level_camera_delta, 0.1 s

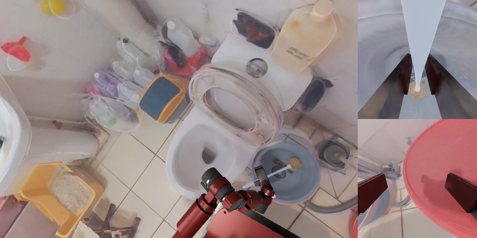R 616 1196 -492, 37 62 69, 61 40 -69, 92. L 165 1329 -187, 7 100 5, -37 -2 93, 20. Camera 1466, -23 97 11, 97 23 0

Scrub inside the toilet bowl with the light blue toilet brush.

R500500500500500500500 L500500500500500500480
